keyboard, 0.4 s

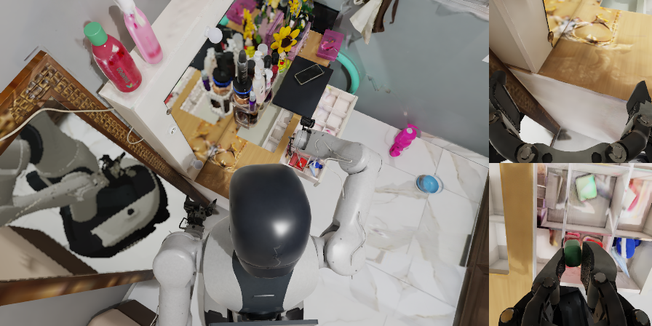R 287 1262 503, 13 93 34, 94 0 -34, 17. L -211 1225 217, 12 25 96, 99 0 -12, 121. Camera 1449, -1 95 30, 100 1 0

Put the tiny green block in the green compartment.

R> d39 f14 w15 k1 e3 x17
